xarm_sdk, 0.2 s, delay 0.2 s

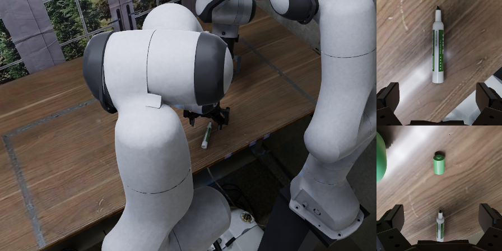R 488 -242 106, -32 34 -88, -73 -69 0, 76. L 339 -86 106, 6 -6 -100, -73 -69 0, 76. Camera -271 384 1019, 54 -35 -77, -55 -84 0
right.set_servo_cartesian([487.8, -242.5, 105.9, -179.8, 27.9, -46.5])
right.set_gripper_position(764)
left.set_servo_cartesian([339.4, -85.8, 105.8, -179.8, -4.7, -46.7])
left.set_gripper_position(761)

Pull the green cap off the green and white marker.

right.set_gripper_position(766)
left.set_servo_cartesian([340.2, -85.4, 107.4, -179.7, -4.8, -46.7])
